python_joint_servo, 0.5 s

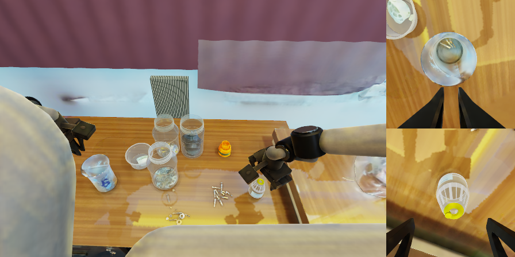R joints -57 54 -88 -107 -17 23 -52, 391 -180 100, -1 -1 -100, 89 45 -1, 79. L joints -53 74 -64 -78 0 -24 -64, 432 410 203, -5 -20 -98, -97 23 0, 15. Torso joints 685. Base. Camera 64 58 672, 70 0 -71, -1 -100 0
right.servo_j([-0.994, 0.942, -1.543, -1.860, -0.301, 0.398, -0.904])
right.gripper.move(0.079)
left.servo_j([-0.932, 1.289, -1.111, -1.355, 0.003, -0.426, -1.123])
left.gripper.move(0.015)
torso.move(0.685)
base.move(0.000, 0.000, 0.000)

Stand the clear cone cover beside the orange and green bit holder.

right.servo_j([-0.987, 0.940, -1.543, -1.854, -0.301, 0.398, -0.898])
right.gripper.move(0.080)
left.gripper.move(0.017)
